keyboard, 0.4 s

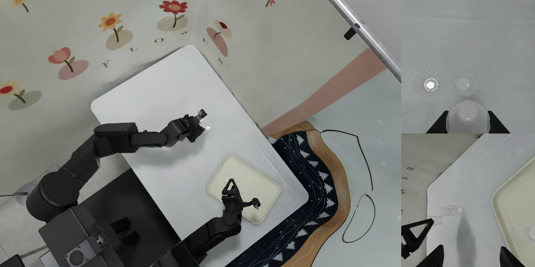R 128 1270 11, 8 52 85, 27 81 -52, 48. L -1 1316 256, 53 81 23, 58 -16 -80, 33. Camera 1421, 0 99 17, 100 0 0

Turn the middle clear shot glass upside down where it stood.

R> a20 r2 w34 i12 q5 j7 z2 L> d9 r17 s17 k16 q5 l18 x6
